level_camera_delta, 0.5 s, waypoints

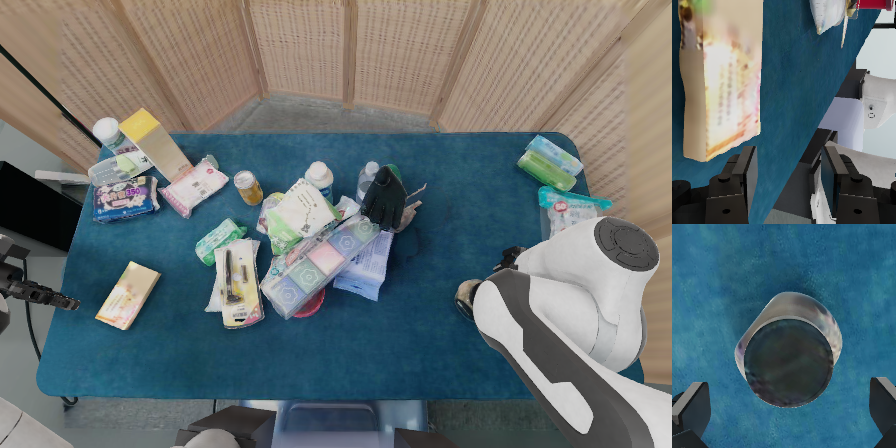R 323 694 123, 0 100 1, -22 1 -98, 85. L -593 753 110, 87 41 -29, 39 -91 -12, 36. Camera 848, -1 93 36, 100 1 0

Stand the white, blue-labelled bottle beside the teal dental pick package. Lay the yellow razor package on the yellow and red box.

R500488498499500499499 L502504500500499500501
